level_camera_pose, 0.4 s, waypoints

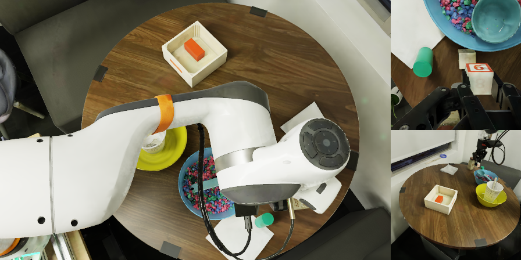R 163 725 106, 0 100 0, -8 0 100, 30. Camera 827, 0 95 31, 100 0 0
R541681276500600500492500600030

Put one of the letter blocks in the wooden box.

R521673314500600500466500594000
